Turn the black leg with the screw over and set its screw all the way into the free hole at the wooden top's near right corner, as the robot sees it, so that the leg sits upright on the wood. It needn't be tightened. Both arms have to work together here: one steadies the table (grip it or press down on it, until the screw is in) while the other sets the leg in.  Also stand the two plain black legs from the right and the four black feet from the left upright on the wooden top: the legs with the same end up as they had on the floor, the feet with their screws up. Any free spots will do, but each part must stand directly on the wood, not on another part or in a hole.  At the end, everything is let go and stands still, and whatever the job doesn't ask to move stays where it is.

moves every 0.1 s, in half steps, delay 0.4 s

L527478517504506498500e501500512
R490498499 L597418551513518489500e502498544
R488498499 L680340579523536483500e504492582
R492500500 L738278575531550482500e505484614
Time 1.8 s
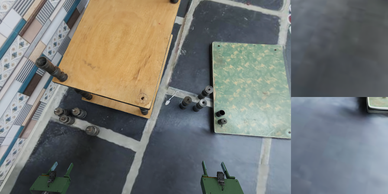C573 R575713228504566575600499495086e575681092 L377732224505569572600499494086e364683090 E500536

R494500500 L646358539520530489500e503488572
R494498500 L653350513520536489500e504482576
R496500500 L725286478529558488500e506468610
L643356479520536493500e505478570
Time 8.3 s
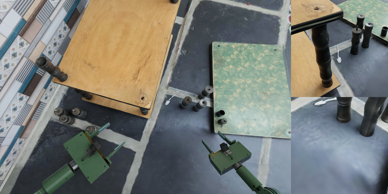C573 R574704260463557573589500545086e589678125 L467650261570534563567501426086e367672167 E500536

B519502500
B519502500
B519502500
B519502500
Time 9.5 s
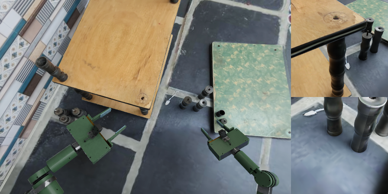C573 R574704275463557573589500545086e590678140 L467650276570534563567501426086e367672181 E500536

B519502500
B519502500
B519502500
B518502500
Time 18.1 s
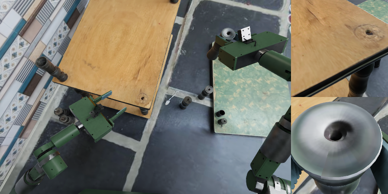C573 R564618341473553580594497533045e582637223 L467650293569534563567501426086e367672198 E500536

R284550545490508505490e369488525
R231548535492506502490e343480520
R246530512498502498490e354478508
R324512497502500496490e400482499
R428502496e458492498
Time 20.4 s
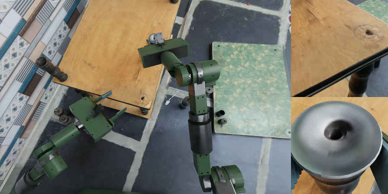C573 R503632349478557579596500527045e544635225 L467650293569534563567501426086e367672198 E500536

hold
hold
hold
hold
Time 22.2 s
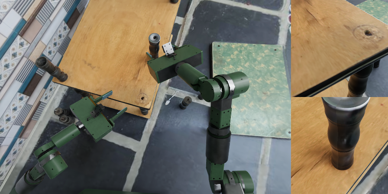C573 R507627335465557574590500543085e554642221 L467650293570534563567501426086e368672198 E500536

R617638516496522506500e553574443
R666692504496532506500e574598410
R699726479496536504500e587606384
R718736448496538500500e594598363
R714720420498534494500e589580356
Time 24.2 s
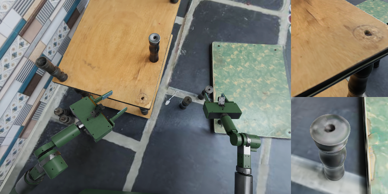C573 R585709317502557582600500498085e586675174 L468650293570534563567501426086e368672198 E500536

R497512512e495494514
hold
hold
hold
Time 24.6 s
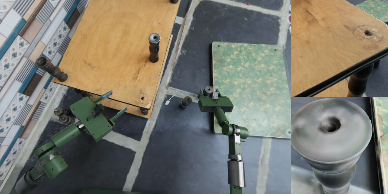C573 R584722327502557582600500498085e582672183 L468650293570534563567501426086e368672198 E500536

hold
R500498500500500500460
R500500500500500500460
R500502500500500500460
R500500500500500500460
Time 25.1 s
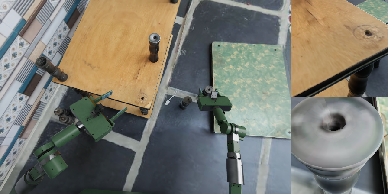C573 R584723328502557582600500498085e582671185 L467650293570534563567501426086e368672198 E500536

R500498500500500500460
R500500500500500500460
R500502500500500500460
R500488496
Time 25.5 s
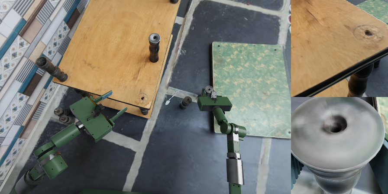C573 R584723328502557582600500498047e582671185 L467650293570534563567501426086e368672198 E500536

R501476490
R501476488
R500482492
R500492496
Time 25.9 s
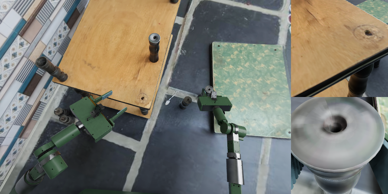C573 R583722328501557582600500498046e582671185 L467650293570534563567501426086e368672198 E500536

hold
hold
hold
hold
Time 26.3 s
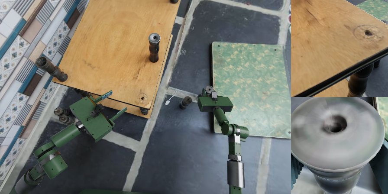C573 R582718326501557582600500499046e581672183 L467650293570534563567501426086e368672198 E500536

R488486509e494498508
R455450528500496502490e483490527
R416400550500490502490e471480552
R387354562502486504490e460468570
R373320563504486504490e450456581
R368298551504486502490e444446587
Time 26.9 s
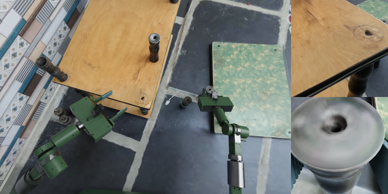C573 R581716327501558582600500499046e580671185 L468650293570534563567501426086e368672198 E500536

R370282535504488500490e441436589
R385288514504492498490e442430581
R402300499506494496490e446430571
R421330486506498498490e453438557
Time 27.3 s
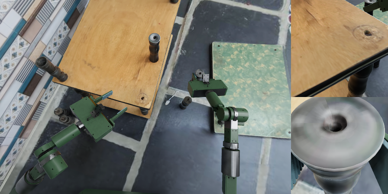C573 R558684339492557582600503508046e572664199 L468650293570534563567501426086e368672198 E500536

R445372483e466450540
R467422488e479468525
R488468495e492488508
R498494498
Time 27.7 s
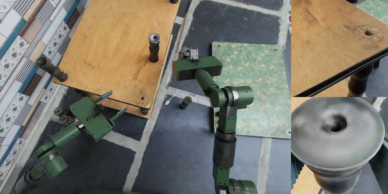C573 R534641341488554583599501513046e561650215 L467650293570534563567501426086e368672198 E500536

hold
hold
hold
hold
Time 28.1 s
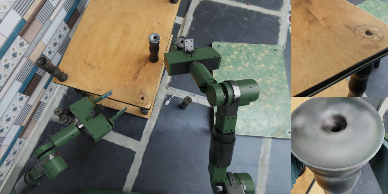C573 R527626339488553584599501514046e556644220 L467650293569534563567501426086e367672198 E500536

R435506485498488498490e480500499
R317516449492466496490e442496497
R296516434492464496490e434494495
R400508465496482498490e468498496
R482502493
hold
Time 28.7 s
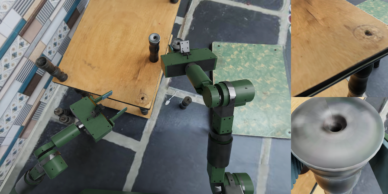C573 R518628336483555582598500520046e554644220 L468650293570534563567501426086e368672198 E500536

hold
hold
R500502500
R500506500
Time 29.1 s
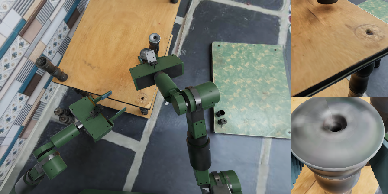C573 R495629329473558577594500533046e545644219 L467650293569534563567501426086e367672198 E500536

R500508500
R498508500
R500508500e486508491
R500508500e481508489
R500510500
R498508500
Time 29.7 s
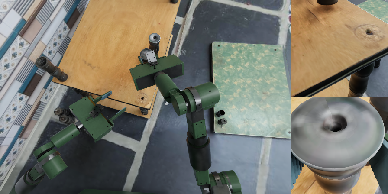C573 R495630329473557577594500533046e545644219 L467650293569534563567501426086e367672198 E500536

R500508500
R500506500
R500504500500500500540
R498502500500500500540
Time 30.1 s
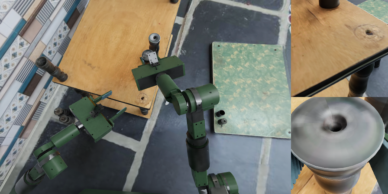C573 R497632330474558577595500533046e544645217 L467650293569534563567501426086e367672198 E500536

R500502500500500500531
R500500500500500500511
hold
hold
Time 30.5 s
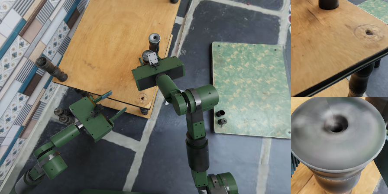C573 R497633330473557577595500533064e544646217 L467650293569534563567501426086e367672198 E500536

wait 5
R502506494500498502500e504508494
R507524484500494506500e511530477
R515546469503488512500e522554455
R528562451505484516500e533576430
R543574432507484518500e542590406
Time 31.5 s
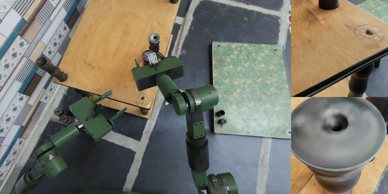C573 R496633330473557577594500533086e544647216 L467650293569534563567501426086e367672198 E500536

R558570415511486520500e549594384
R573568398515488519500e553592361
R585556386519490517500e555582345
R590540378521494511500e554566337
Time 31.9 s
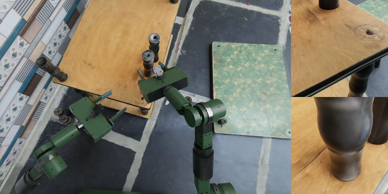C573 R499643321460552576590507543086e549659205 L467650293569534563567501426086e367672198 E500536

R590524372522498507500e554548335
R584508374522500503500e550530341
R571498384518500501500e545514358
R553492401516498499500e536502382
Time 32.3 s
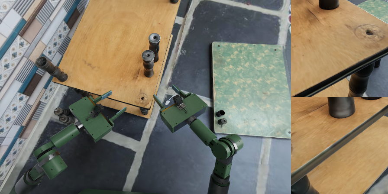C573 R515653299447534578584511553086e560677176 L467650293569534563567501426086e367672198 E500536

R538492424512500497500e528498411
R522496455e515496445
R507500484e505498482
hold
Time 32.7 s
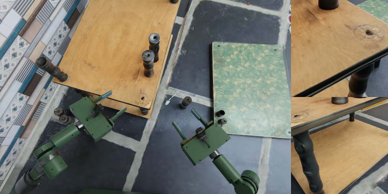C573 R532653274446520582584504555086e570683146 L467650293569534563567501426086e367672198 E500536

hold
hold
hold
R502504506e500500500
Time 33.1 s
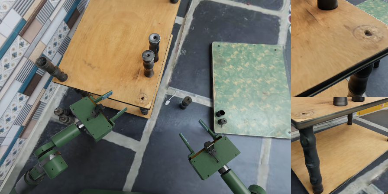C573 R536652266446517583584501554086e573683134 L468650293570534563567501426086e368672198 E500536

R509518520498506504500e500500504
R518536539494514506500e500500504
R527554555490520507500e501500512
R531572564488524509500e501502514
R536590568488526509500e501500516
R540600570490528507500e503500518
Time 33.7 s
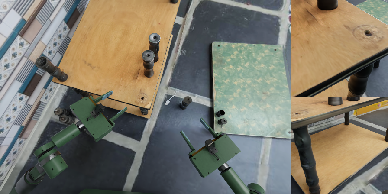C573 R538654269449517585586503551086e573683135 L468650293570534563567501426086e368672198 E500536

R539608566490530505500e503500522
R537616560492530500500e501500522
R535612552498528496500e501500524
R528610541502524496500e503500522
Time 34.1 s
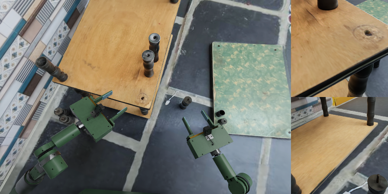C573 R546671283465521591593512533086e573683138 L468650293570534563567501426086e368672198 E500536

R522604529504520494500e503500524
R515594519506516492500e501500524
R507580512509510489500e501500522
R500572504511506489500e503498522
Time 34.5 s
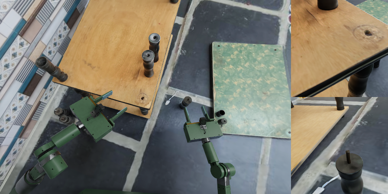C573 R553696295485525596598514512086e574683143 L468650293570534563567501426086e368672198 E500536

R496562498512502491500e503498520
R490552493512498491500e503498518
R486540491510494491500e503498516
R488532491508494496500e501498512
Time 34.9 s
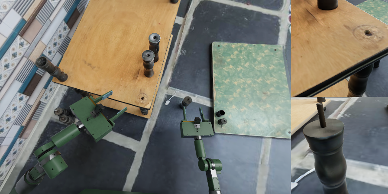C573 R556715299497520598600508501086e574683147 L467650293570534563567501426086e368672198 E500536

R490522493506494496500e501500510
R492512494e500500506
R496504498e500500502
R500502500
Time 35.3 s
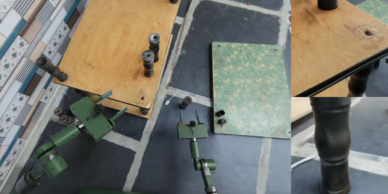C573 R554726298496512599600502504086e575683151 L467650293570534563567501426086e368672198 E500536

hold
hold
hold
hold
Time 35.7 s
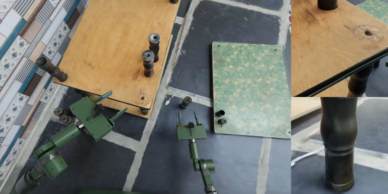C573 R552728297494511599600500506086e575682152 L467650293570534563567501426086e368672198 E500536

R501504510e497498512
R498510536e490496545
R497516562e484488577
R496514574e483482593
R496506570e484480585
R500502546e487484557
R499496518e495494522
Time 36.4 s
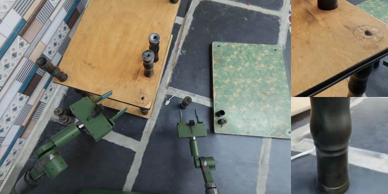C573 R554731302495511599600500505086e574681158 L468650293570534563567501426086e368672198 E500536

R498498504
hold
hold
hold
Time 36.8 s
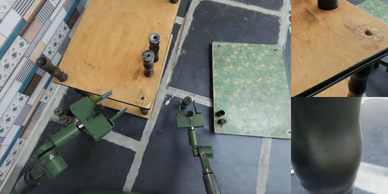C573 R553732314494510599600500506086e572678172 L467650293570534563567501426086e368672198 E500536

hold
R500500500500500500460
R500500500502500500460
R500500500502500500460
R500498502500500500460
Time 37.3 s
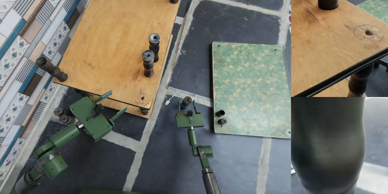C573 R553732314494511599600500506086e571678173 L467650293569534563567501426086e367672198 E500536

R500500500500500500460
R500500500500500500460
R500500500500500500460
R500490496
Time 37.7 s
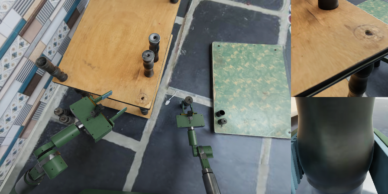C573 R553732314494510599600500506042e571678173 L467650293569534563567501426086e367672198 E500536

R500478492
R501474488
R501480490
R502492496
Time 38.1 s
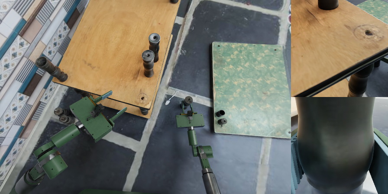C573 R553732314494511599600500506042e571678172 L467650293569534563567501426086e367672198 E500536

hold
hold
hold
R498494502502498498490e502500500
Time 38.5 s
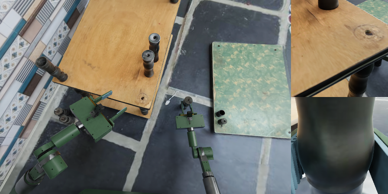C573 R551728312494511599600500506042e572680168 L467650293569534563567501426086e367672198 E500536

R494476506507496490490e502500502
R487450515513492479490e504498504
R479426519518490469490e508498506
R473406521526486459490e510496509
R469390522534484454490e511494513
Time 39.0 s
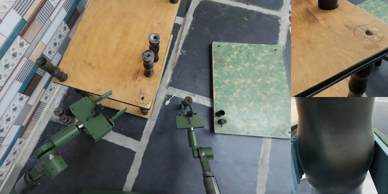C573 R551726312493510599600498507042e573680168 L467650293569534563567501426086e367672198 E500536

R461376518539484446490e513494515
R454366510543486438490e515494513
R450362502547488432490e517492515
R446364493553488429490e519492517
